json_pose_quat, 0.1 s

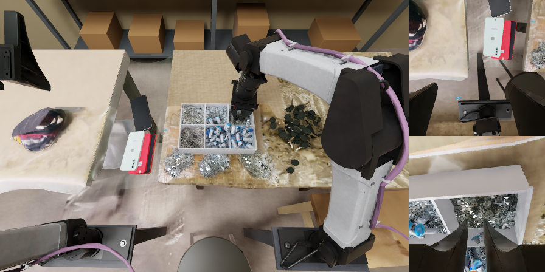R 379 -107 43, 11 4 -99, -14 -99 -6, 18. L 279 339 317, 47 -1 -88, -2 -100 0, 87. Camera 50 -3 571, 43 1 -90, 1 -100 -1
{"right": {"position": [0.379, -0.107, 0.043], "rotation": [0.026, -0.996, 0.071, -0.052], "gripper": 0.018}, "left": {"position": [0.279, 0.339, 0.317], "rotation": [0.005, 0.970, -0.010, 0.244], "gripper": 0.087}}

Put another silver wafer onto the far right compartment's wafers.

{"right": {"position": [0.380, -0.106, 0.047], "rotation": [0.027, -0.995, 0.072, -0.057], "gripper": 0.025}, "left": {"rotation": [0.005, 0.970, -0.010, 0.245]}}
